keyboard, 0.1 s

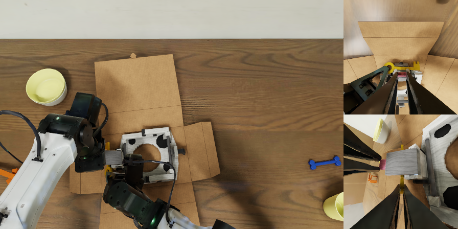R -175 779 122, -64 55 54, 69 71 9, 6. L -201 731 166, -1 100 2, -13 -2 99, 18. Camera 818, 0 93 37, 100 0 0

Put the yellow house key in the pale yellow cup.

R> a3 r1 q3 j1 x6 L> x18
